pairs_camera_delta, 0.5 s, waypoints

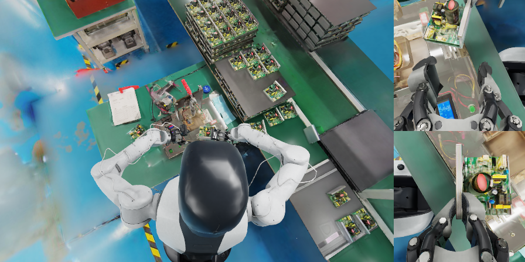R 106 49 1191, -74 16 65, 7 -95 31, 8. L -54 44 1165, 83 2 55, 17 94 -29, 59. Camera 1299, 1 -31 -95

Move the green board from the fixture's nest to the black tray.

R: position x=+179 y=+12 z=-53 rotation rx=-0.2 ry=+11.3 rz=+32.7 grip=-8 | L: position x=-63 y=+49 z=-19 rotation rx=-0.3 ry=-10.3 rz=-33.4 grip=+1
